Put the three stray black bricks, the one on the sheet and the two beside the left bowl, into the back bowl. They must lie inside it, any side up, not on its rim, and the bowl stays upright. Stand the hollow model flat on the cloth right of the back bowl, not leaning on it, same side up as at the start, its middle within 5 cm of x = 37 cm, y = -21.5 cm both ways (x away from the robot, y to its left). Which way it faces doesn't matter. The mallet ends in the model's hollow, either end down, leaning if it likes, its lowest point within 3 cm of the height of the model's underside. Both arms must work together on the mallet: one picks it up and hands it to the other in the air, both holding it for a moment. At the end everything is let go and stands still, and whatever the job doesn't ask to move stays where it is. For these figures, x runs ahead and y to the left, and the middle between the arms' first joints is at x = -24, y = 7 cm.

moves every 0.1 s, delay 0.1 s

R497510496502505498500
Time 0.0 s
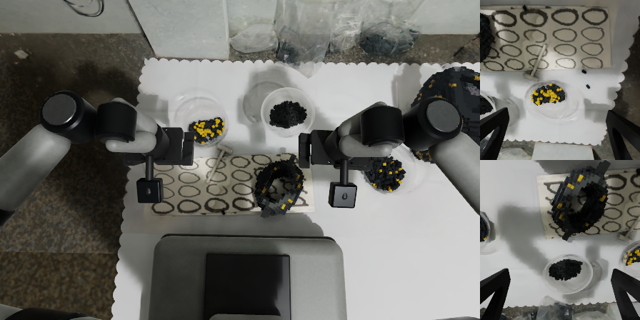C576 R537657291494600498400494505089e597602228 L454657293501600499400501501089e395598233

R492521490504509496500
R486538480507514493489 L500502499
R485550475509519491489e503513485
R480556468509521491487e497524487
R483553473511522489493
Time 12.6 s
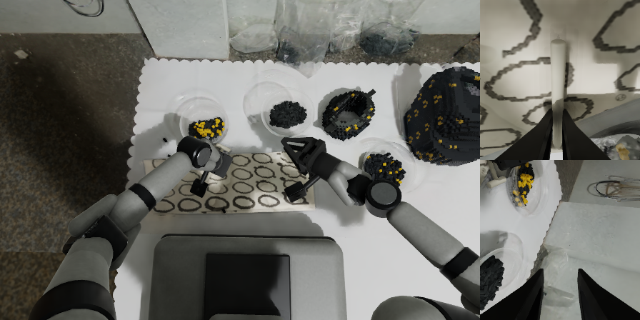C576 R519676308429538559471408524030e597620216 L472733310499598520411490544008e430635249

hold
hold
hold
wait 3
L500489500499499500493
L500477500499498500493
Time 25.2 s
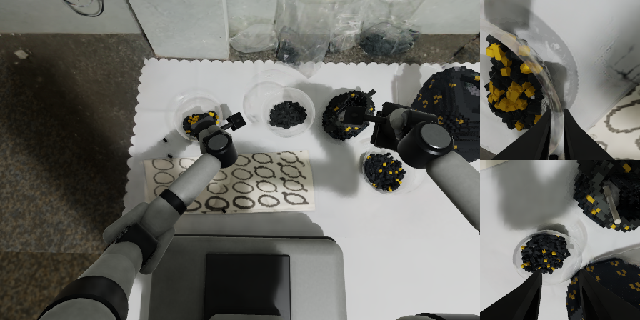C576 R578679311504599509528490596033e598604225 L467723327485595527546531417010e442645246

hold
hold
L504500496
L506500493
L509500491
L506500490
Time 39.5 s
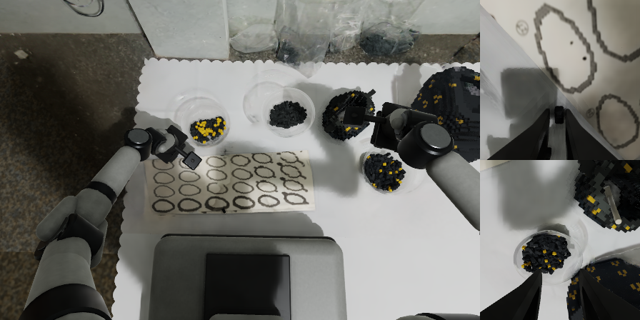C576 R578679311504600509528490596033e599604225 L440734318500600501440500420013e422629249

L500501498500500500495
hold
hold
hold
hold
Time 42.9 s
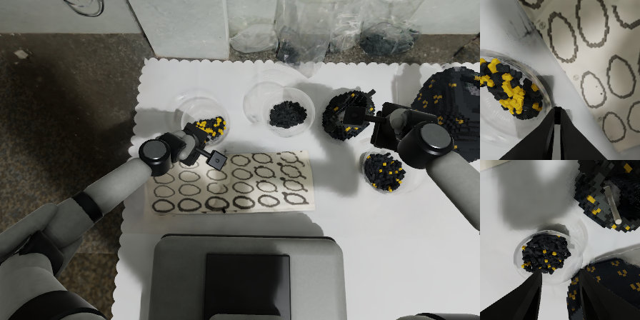C576 R578679311504600509528490596033e599604225 L466713314508598516451518415005e413623243

L566496516510497493500
L563497523510496494500
L559500524509496495500
L559498526509496495500
L560496528510496494500
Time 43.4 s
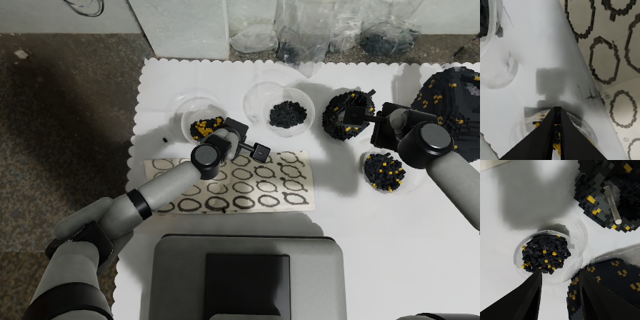C576 R578679311504600509528490596033e599604225 L495712323515594530460534415005e429634248

L560495528510496494500
L559495528509495494500
L551499525508496495500
L544502522508497495500
L528512517505499497500
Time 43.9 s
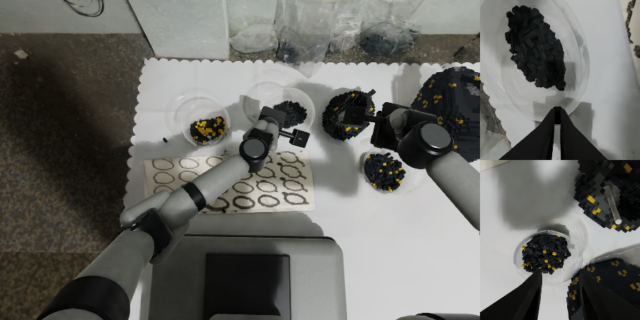C576 R578679311504600509528490596033e599604225 L520713335520588544470548417005e453639252

L518520512
L510520509
L509516507
L509506505502501499514
L508498503502501499512
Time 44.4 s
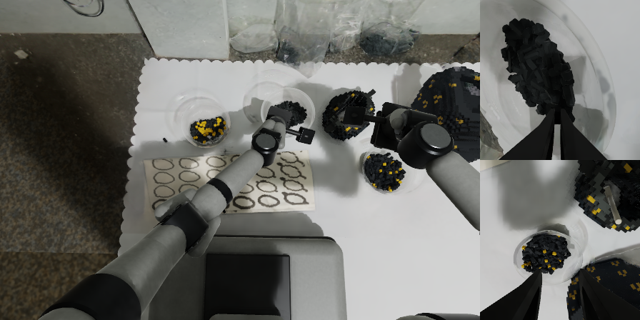C576 R578679311504600509528490596033e599604225 L523724339520588544471548417010e467637255

L506495503502501500506
L503497503
L501498502
L500498502
L500498502
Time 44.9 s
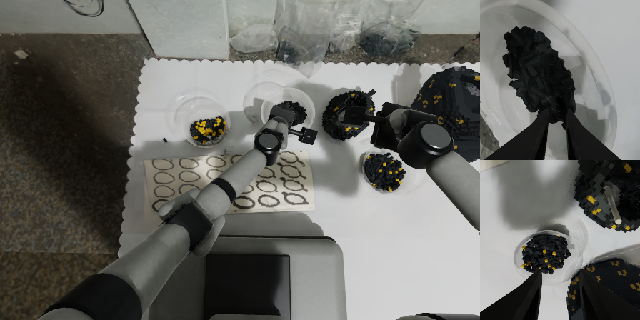C576 R578679311504600509528490596033e599604225 L525723339521587544471549418016e468636255

L501498502
hold
hold
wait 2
L498489497
L497478493
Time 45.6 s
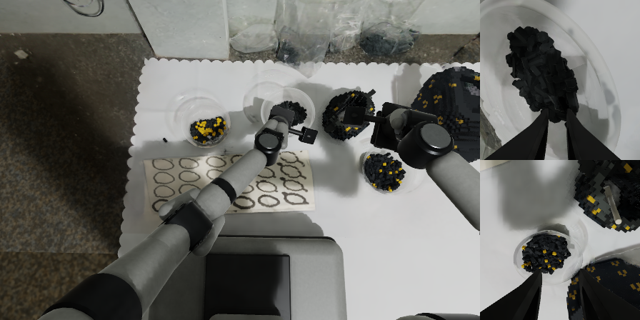C576 R578679311504600509528490596033e599604225 L526720339522586546470551419016e465637254

L484474488498500501500
L466475488497500504500
L446489489496502508500
L435501492496503510500
L429508493495503511500
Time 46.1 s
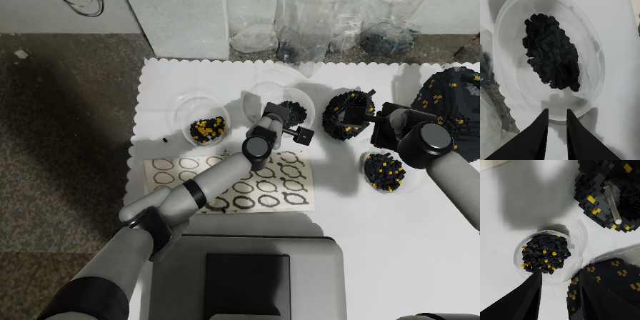C576 R578679311504600509528490596033e599604225 L512709335518588544464548420016e445636253

L432507491495505510500
L436503492495505510500
L434503492495505510500
L434504492495505510500
L434504491495504510500
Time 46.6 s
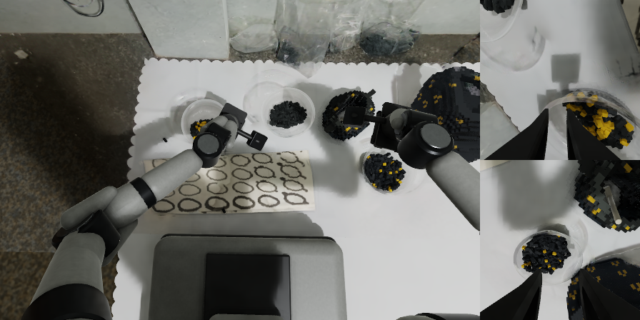C576 R578679311504600509528490596033e599604225 L480710333507592538449536422016e426628250

L435503491496504510500
L436503491496505510500
L436503491495505510500
L435502493496504510500
L433503494496504511500
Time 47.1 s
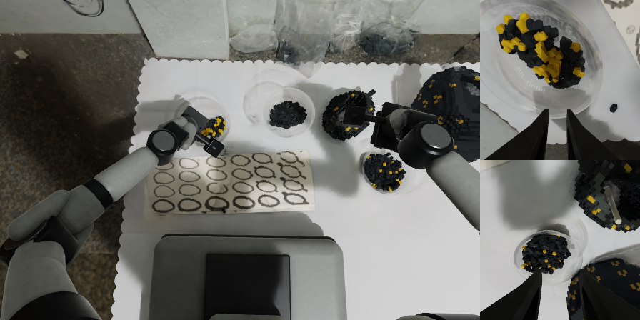C576 R578679311504600509528490596033e599604225 L451711330494594533437522425016e415620247

L433505493496505511500
L452519495497504510500e498504497
L469532497498504509500
L491535496498503505500
L508532493497502501500
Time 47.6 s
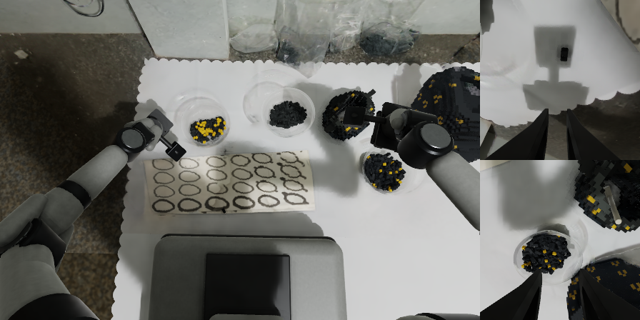C576 R578679311504600509528490596033e599604225 L427721329480593530430507429016e413619246

L508518499
L502511502
L500504503
L501502500
hold
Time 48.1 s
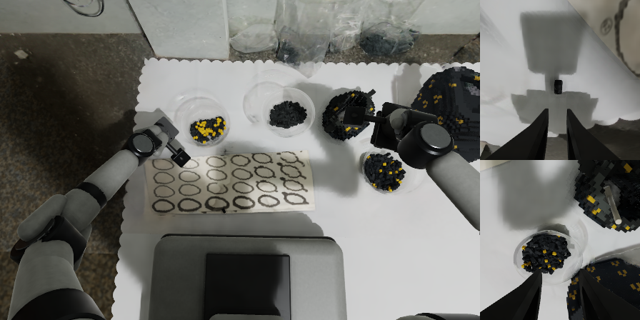C576 R578679311504600509528490596033e599604225 L429726329480593529429507430016e418624248

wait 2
L501507500
L502513500500499500500
L503516499
L503515498
L502511499
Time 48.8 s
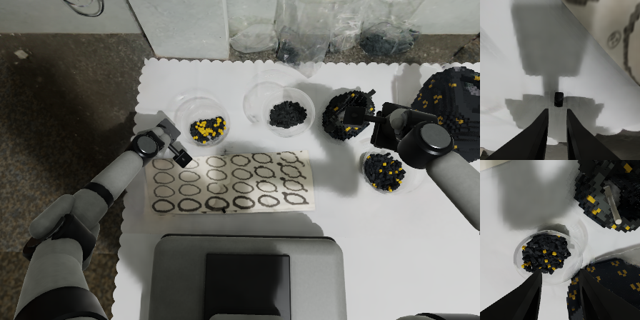C576 R578679311504600509528490596033e599604225 L430731329480593529430507429016e420626249

L500508500
L501505500500499499495
L501502499500499499495
L500501499500500500495
L499500499500500500495
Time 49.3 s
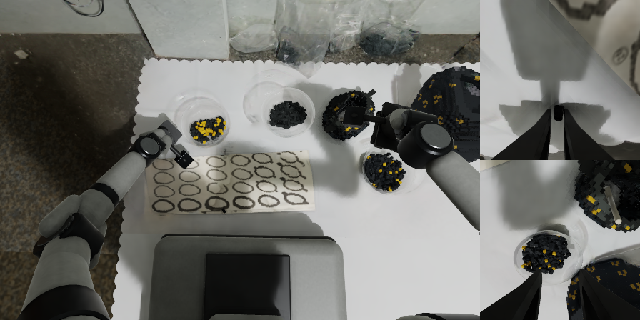C576 R578679311504600509528490596033e599604225 L430733329480593529430507429010e422628249

hold
hold
hold
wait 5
L500488500500499499496
L500476500
